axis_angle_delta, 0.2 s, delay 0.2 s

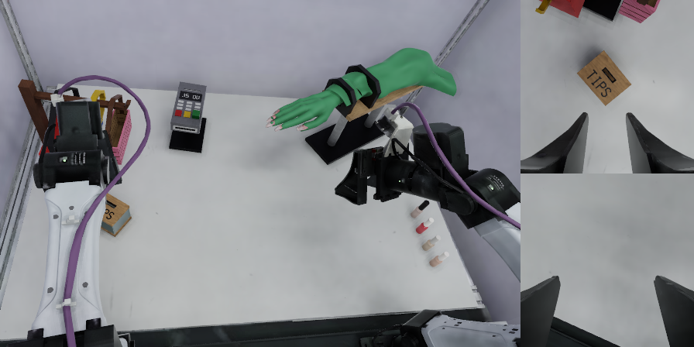R 278 -157 266, 66 36 -66, 33 -93 -18, 88. L 326 354 209, 65 16 -74, 29 -96 5, 37. Camera -118 200 859, 56 -21 -80, -11 -98 18

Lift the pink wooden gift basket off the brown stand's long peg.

left position: 6.5 -0.2 3.4; rotation: 0.17 -0.42 -0.89 16.4; gripper: 2.8
